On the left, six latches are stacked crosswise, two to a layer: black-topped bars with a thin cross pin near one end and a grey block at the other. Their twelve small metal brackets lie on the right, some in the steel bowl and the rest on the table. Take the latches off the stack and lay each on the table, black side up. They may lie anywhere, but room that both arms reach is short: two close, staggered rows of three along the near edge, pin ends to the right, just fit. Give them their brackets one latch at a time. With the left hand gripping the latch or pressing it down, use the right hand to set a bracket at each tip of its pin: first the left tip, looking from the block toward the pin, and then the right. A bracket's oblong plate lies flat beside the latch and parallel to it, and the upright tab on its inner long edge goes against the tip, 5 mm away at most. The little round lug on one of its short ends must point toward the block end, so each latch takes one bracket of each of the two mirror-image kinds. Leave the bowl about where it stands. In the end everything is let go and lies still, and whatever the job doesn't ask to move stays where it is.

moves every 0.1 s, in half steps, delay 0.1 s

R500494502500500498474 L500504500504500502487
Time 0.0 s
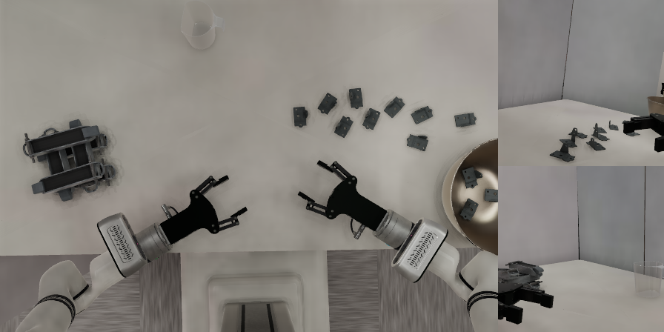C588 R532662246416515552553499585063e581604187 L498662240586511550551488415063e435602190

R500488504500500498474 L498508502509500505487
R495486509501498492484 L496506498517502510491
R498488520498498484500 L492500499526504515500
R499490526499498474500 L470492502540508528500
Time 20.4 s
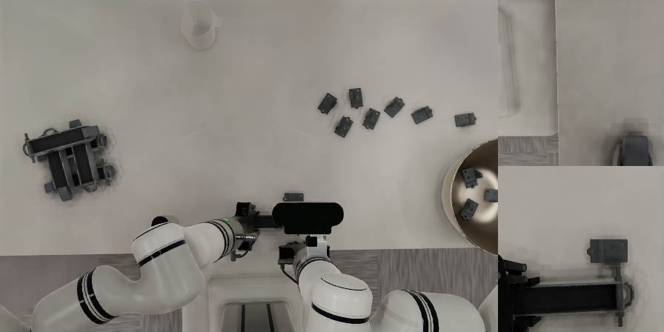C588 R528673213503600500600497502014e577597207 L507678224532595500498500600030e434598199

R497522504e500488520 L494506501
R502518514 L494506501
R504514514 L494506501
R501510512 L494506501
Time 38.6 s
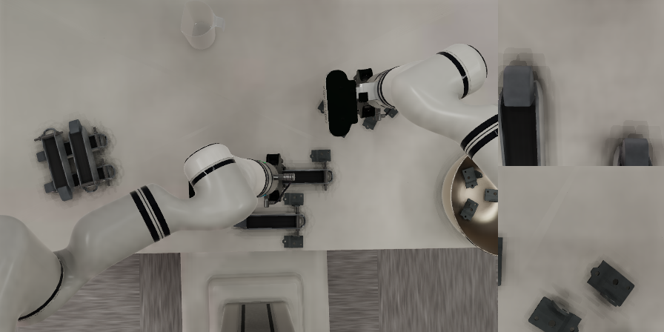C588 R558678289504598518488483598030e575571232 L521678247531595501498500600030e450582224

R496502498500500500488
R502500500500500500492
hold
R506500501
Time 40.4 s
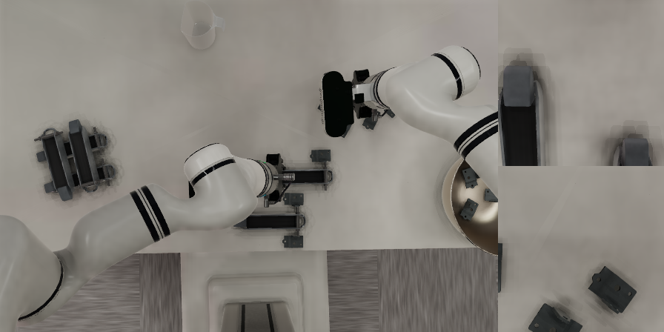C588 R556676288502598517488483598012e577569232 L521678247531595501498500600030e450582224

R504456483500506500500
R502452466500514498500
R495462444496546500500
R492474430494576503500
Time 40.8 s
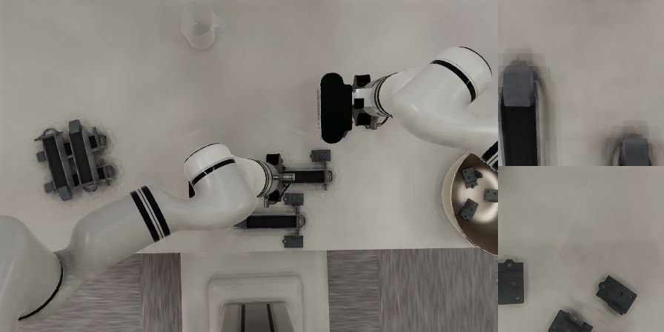C588 R554669281504599515508484598012e583566233 L521678247531595501498500600030e450582224

R484486419492588501500
R482492416494594499500
R476494414496596498500e489526493
R473496411498596496500e485534490
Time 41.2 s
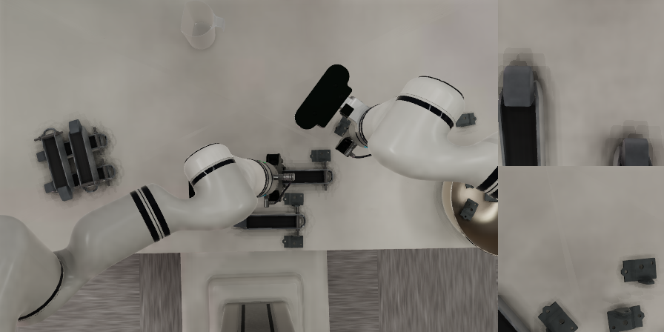C588 R550666264510599506572488568012e583566232 L521678247531595501498500600030e450582224

R477500408497596492500
R471498411499592492500
R474502418499566492500
R477506422499540494500
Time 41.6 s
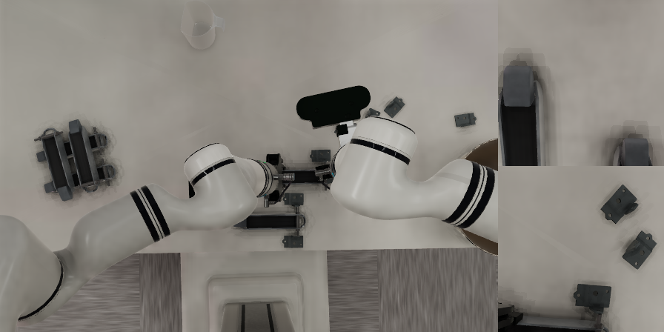C588 R544666245517598496598483506012e579572230 L521678247531595501498500600030e450582224

R481514438500518498500
R486522451
R493526473
R494528487
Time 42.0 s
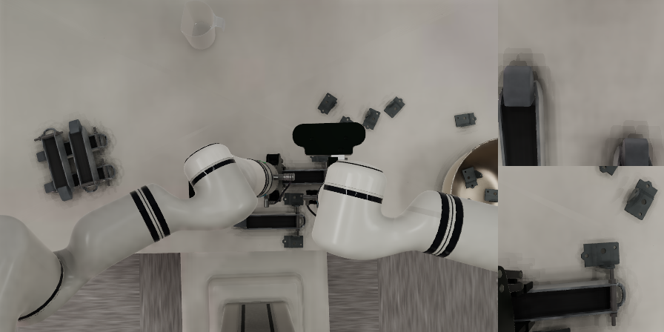C588 R542670236517598495599483502012e578576228 L521678247531595501498500600030e450582224

R500524496
R500522498
R500520500
R500518500
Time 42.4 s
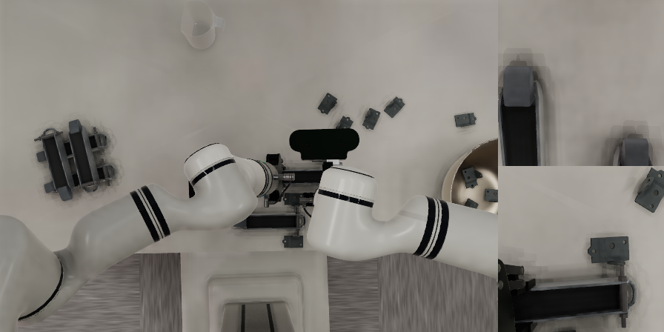C588 R542674236517598495599483502012e577578227 L521678247531595501498500600030e450582224

R500516504
R499512508
R499510510
R499508510
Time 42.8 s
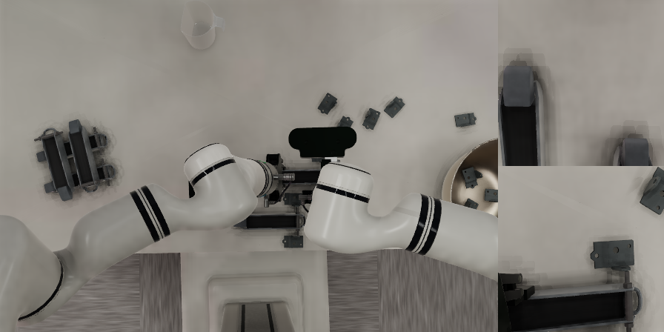C588 R542676238517598495598483502012e576579227 L521678247531595501498500600030e450582224

R499508506
R498510504
R498506500
hold
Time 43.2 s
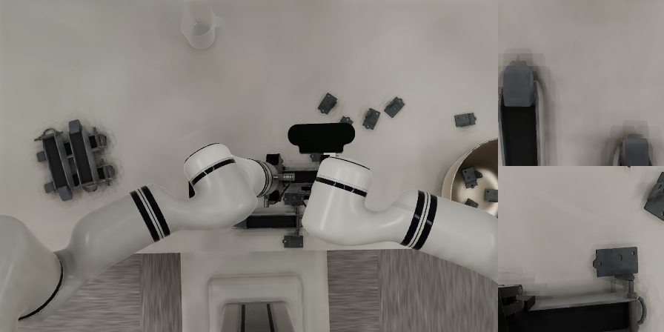C588 R542678239517598495599483502012e575580227 L521678247531595501498500600030e450582224

R500500500500500498514
R500500500500500498514
R500500498500500500510
hold
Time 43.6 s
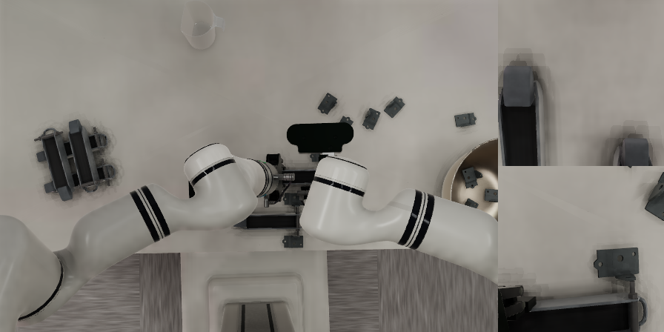C588 R542678239517598494599483502025e575579227 L521678247531595501498500600030e450582224

hold
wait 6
R496486502500500500505 L500500500500500500515
R494470503500500500505 L500500500500500500515
R495444505500498502500 L500500500500500500513
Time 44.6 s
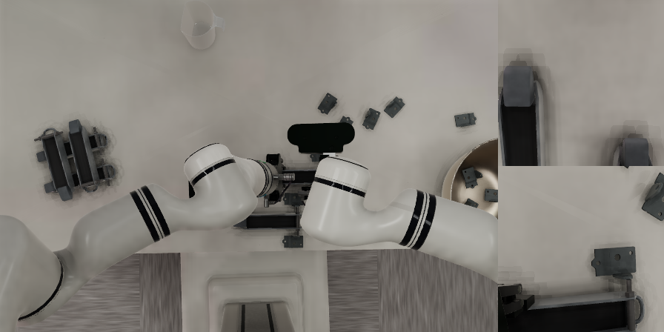C588 R541673239517598495598483502029e576577228 L521678247531595501498500600042e450582224

R501424506500494502500
R523428509500486502500 L494484501
R544440511498480502500 L488466501
R570456512497470504500 L464452504500498502500e454468520
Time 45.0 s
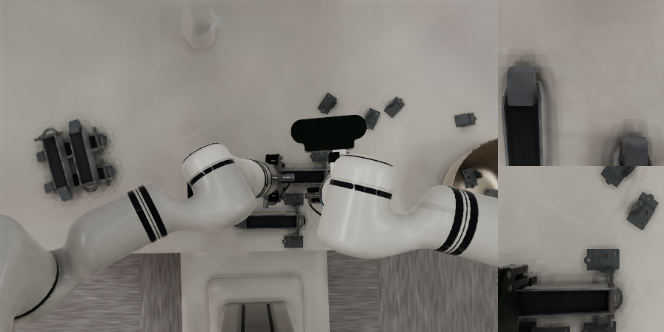C588 R547660240516599496598485516030e586570229 L519674247531595501498500600044e445579225

R584468512497460506500 L442444507500494502500e435462516
R610478513499446508500 L403454516499476506500
R625482515499434510500 L377468519495458509500
R641484515499432508500 L355480521495438511500
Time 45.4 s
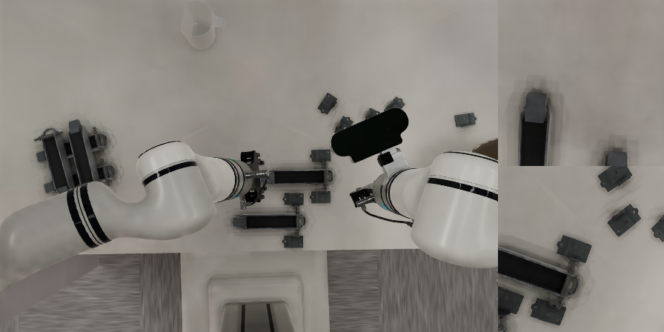C588 R568656243510600500580492559030e605560221 L499665249526596505474502597044e430574224

R645482517501430508500 L350484522495424511500
R645480517503430506500 L348486522497420510500
R645480513505430505500e569446405 L350484522501420508500
R641482513505432505500e552458411 L349486520505420505500e421502425
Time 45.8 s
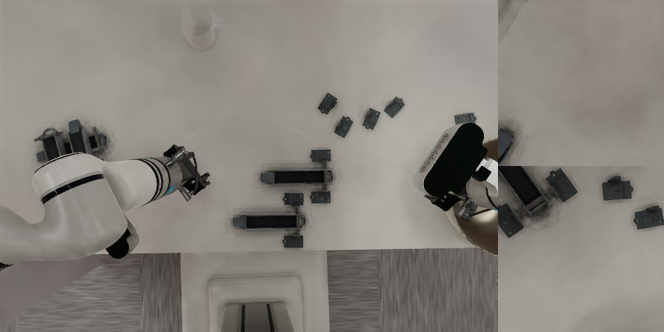C588 R596652247503600506534494594030e622549205 L468662254514598516424500565044e412571214

R640486508504434503500 L345486520506420503500e430504420
R616494508506444503500 L347486516508420501500
R595502507506454503500 L347486518510418499500
R569528504504464503500 L349486518512422497500
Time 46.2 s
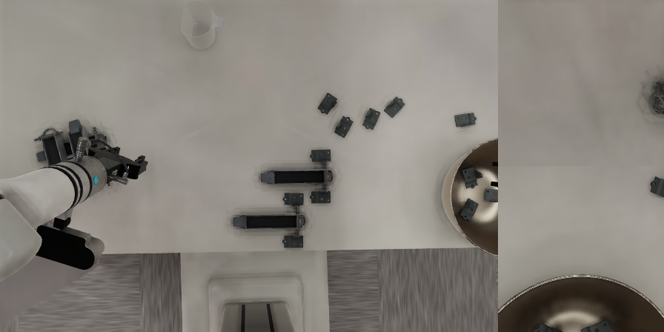C588 R617651249498600509495491599030e627547195 L441659258503597526402498517044e401570201

R553550504504470502500 L351484518513424494500
R524574501502474504500 L361486515511444495500
R508586501502480504500 L371488513510464497500e481492446
R492570499500490504500 L409490511506480497500e490496465
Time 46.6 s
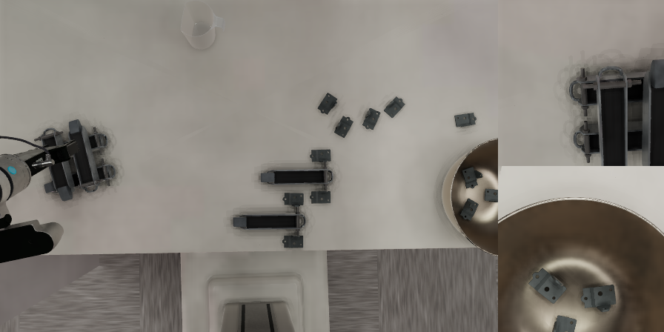C588 R626664250496599511475488596030e626554194 L412656261494594533403502477044e395568189

R488550497 L446494504502490498500
R490524503e492528497 L480496504
R492510501e497516494 L492498503
R496506497
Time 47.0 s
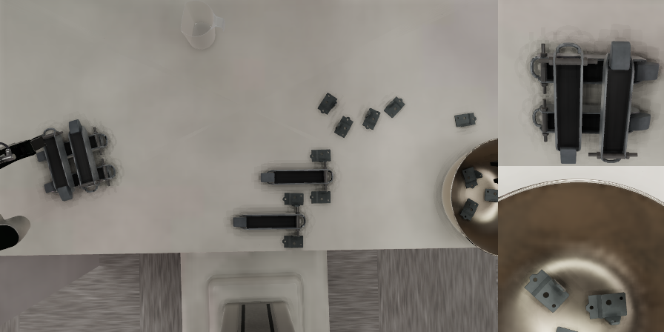C588 R625670250495599511474488596030e624561195 L405656262493594533404503472044e393567185

R498504496
R496502498
R496502498
R496500500
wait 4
R496506498498498500500 L505508489
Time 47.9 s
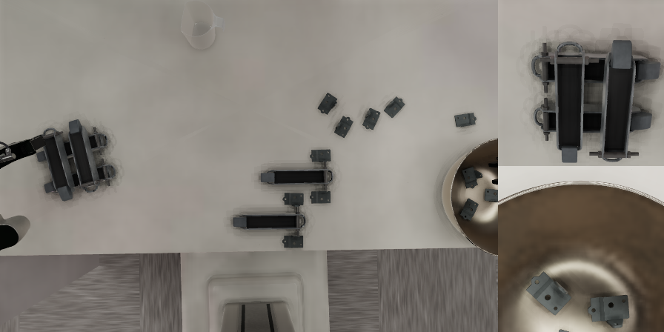C588 R625670249495599511474488596030e624562195 L405655262493594534404503472044e393567184

R494512499496494498500 L508516479
R492520497496494498500 L521540453
R490522497496494498500 L528558432498502498500
R490524497 L528562428
